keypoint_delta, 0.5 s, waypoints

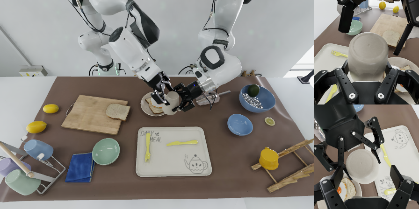R 68 538 432, 60 78 -15, -24 -1 -97, 86. L 75 595 434, -80 55 -22, -27 -1 96, 75. Camera 795, 1 81 59, 100 -1 0

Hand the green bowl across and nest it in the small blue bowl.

R365501474484504416449529542 L570489510513502458492501536
